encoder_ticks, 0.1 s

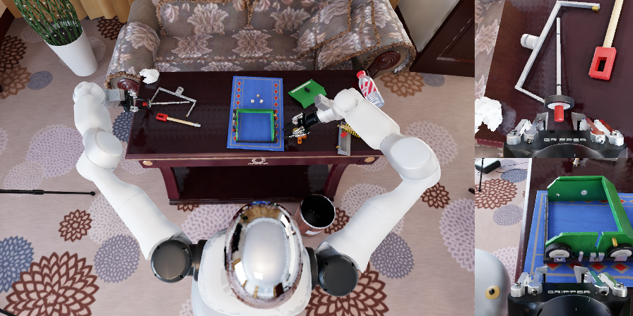R joints -129 -52 70 69 78 6 -64, 569 -128 47, -3 67 -74, 100 4 0, 41. L joints 140 46 -55 -29 -70 -36 55, 699 519 31, 51 -34 -79, -86 -13 -50, 36. Camera -84 43 1054, 46 2 -89, 6 -100 1
584,1453,2846,2836,2931,2115,1315,41,3638,2573,1426,1715,1254,1634,2670,36

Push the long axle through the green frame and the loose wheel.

584,1453,2846,2836,2931,2115,1315,40,3653,2580,1420,1730,1247,1634,2672,31
